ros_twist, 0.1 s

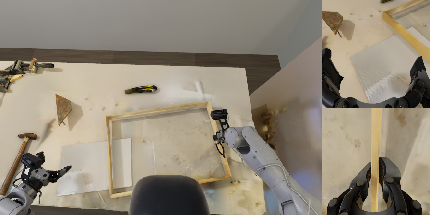R 524 -240 38, 38 18 -91, 23 -97 -9, 10. L 352 449 148, 88 -36 -30, -37 -93 2, 121. Camera 70 -4 1114, 49 3 -87, 4 -100 -1

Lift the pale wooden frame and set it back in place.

right_twist: {linear: {x: -0.023, y: 0.144, z: 0.003}, angular: {x: -0.01, y: 0.01, z: 0.05}}
right_gripper: {position: 0.000}
left_twist: {linear: {x: 0.000, y: 0.000, z: 0.000}, angular: {x: 0.00, y: 0.00, z: 0.00}}
left_gripper: {position: 0.121}
